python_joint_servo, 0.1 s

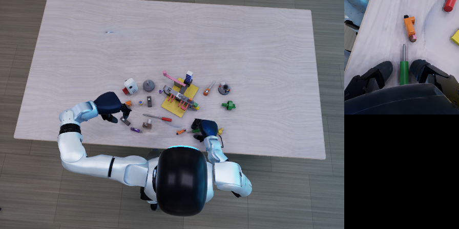R joints 2 -31 38 -21 -43 33 -6, 179 -79 8, -11 49 -87, 97 23 0, 26, tips -17 74 127, -16 107 125, -51 51 53. L joints -32 99 -41 21 -10 -71 -10, 196 236 199, -29 -18 -94, 42 -90 4, 25, tips 2 66 126, 3 98 131, 43 43 56. Camera 31 27 996, 23 1 -97, 3 -100 0
right.servo_j([0.040, -0.548, 0.658, -0.368, -0.745, 0.571, -0.112])
right.gripper.move(0.026)
right.move_thumb(-0.017, 0.074, 0.127)
right.move_index(-0.016, 0.107, 0.125)
right.move_middle(-0.051, 0.051, 0.053)
left.servo_j([-0.555, 1.731, -0.720, 0.368, -0.183, -1.237, -0.177])
left.gripper.move(0.025)
left.move_thumb(0.002, 0.066, 0.126)
left.move_index(0.003, 0.098, 0.131)
left.move_middle(0.043, 0.043, 0.056)

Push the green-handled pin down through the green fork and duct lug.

right.servo_j([0.037, -0.544, 0.658, -0.352, -0.736, 0.563, -0.112])
right.gripper.move(0.023)
left.gripper.move(0.031)
left.move_thumb(0.002, 0.067, 0.126)
left.move_index(0.003, 0.097, 0.131)
